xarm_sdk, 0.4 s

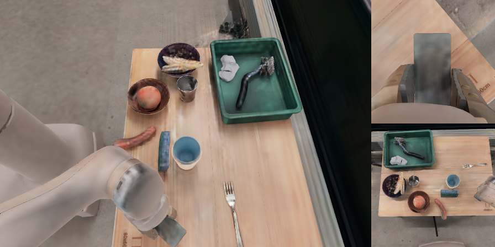R 446 -279 71, 19 -19 -96, -70 -72 0, 57. Camera 502 -329 754, 4 45 -89, 100 -7 0
arm.set_servo_cartesian([446.3, -278.5, 70.9, 179.9, -15.9, -44.2])
arm.set_gripper_position(302)

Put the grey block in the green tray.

arm.set_servo_cartesian([448.0, -276.1, 81.9, 179.8, -15.8, -44.3])
arm.set_gripper_position(87)
